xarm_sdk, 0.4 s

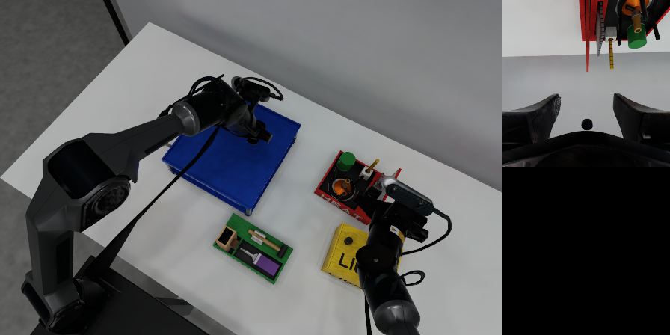R 502 -150 196, 86 -5 -51, 6 100 0, 68. L 499 210 151, 34 1 -94, -1 100 1, 43. Camera 167 1 835, 34 20 -92, 52 -86 0
right.set_servo_cartesian([502.0, -150.0, 196.2, 179.5, 59.2, 176.4])
right.set_gripper_position(583)
left.set_servo_cartesian([498.7, 209.6, 151.2, 179.6, 19.8, -179.4])
left.set_gripper_position(369)

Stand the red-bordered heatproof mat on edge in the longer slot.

right.set_servo_cartesian([502.2, -150.0, 196.4, 179.5, 59.2, 176.4])
right.set_gripper_position(600)
left.set_servo_cartesian([493.8, 209.0, 173.2, 179.4, 19.7, -179.5])
left.set_gripper_position(595)
